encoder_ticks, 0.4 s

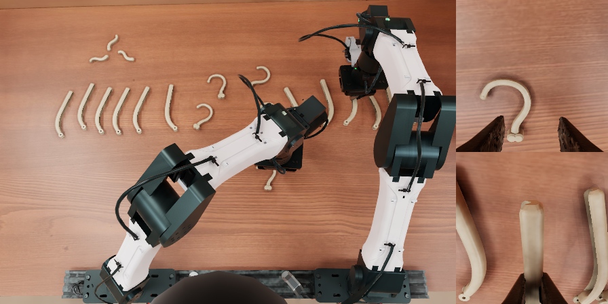R joints -3 137 114 -70 2 -6, 449 -280 50, -5 -2 -100, 4 -100 2, 11. L joints -51 124 95 -57 -1 -44, 274 -79 58, 4 -5 -100, -12 -99 5, 38. Camera 13 11 930, 31 3 -95, 0 -100 -3
2019,3604,3350,1248,2070,1985,11,1466,3461,3130,1401,2039,1551,38

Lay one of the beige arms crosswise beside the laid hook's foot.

2053,3413,3082,1344,2050,2266,0,1557,3465,3172,1405,2042,1697,39
